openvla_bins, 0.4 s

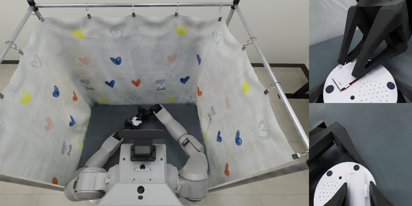R -149 129 1478, -85 37 38, -3 -74 67, 28. L -156 160 1482, 61 -51 61, 78 53 -33, 85. Camera 1385, 2 -52 -86

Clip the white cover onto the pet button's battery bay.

130 127 129 129 127 129 66 128 128 128 128 128 128 127
